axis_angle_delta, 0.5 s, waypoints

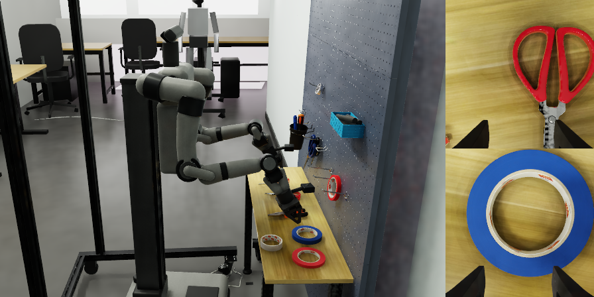R 512 -173 80, 43 11 -90, 27 -96 1, 41. L 471 210 100, 50 -4 -87, -7 -100 1, 39. Base. Camera 357 -1696 907, -7 94 -34, 100 8 0

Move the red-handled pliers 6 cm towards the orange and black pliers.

right position: -1.9 -3.9 2.0; rotation: 0.36 -0.92 -0.15 2.4; gripper: 4.2
left position: 0.9 -4.1 -0.6; rotation: -0.14 -0.07 -0.99 4.0; gripper: 3.9
base: 0.0 0.0 0.1
